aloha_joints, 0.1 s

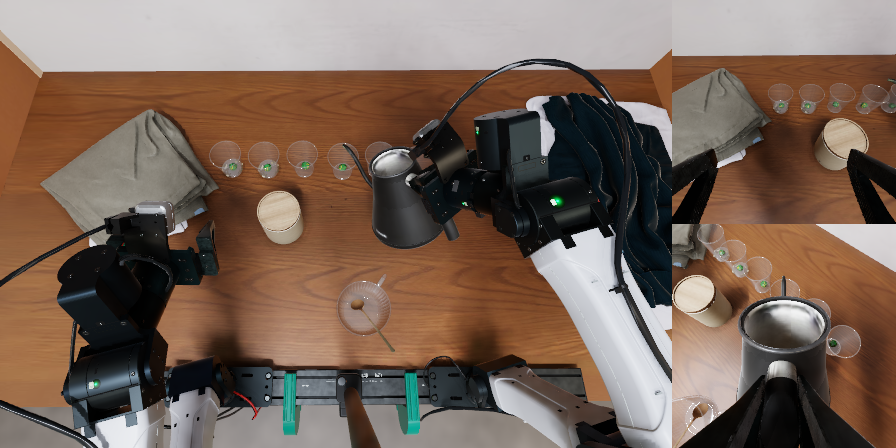R joints 16 76 73 -49 -16 -17, 325 -109 246, 49 41 -76, 63 -78 -1, 23. L joints 15 35 41 -38 14 8, 245 271 248, 87 -1 -50, -2 -100 0, 95. Camera 60 32 786, 33 -1 -94, 0 -100 0
[0.256, 0.605, 0.718, -0.655, 0.238, 0.134, 0.99, 0.275, 1.334, 1.271, -0.850, -0.273, -0.305, 0.24]

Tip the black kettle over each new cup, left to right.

[0.256, 0.605, 0.718, -0.655, 0.238, 0.134, 1.00, 0.245, 1.241, 1.206, -0.754, -0.352, -0.313, 0.00]
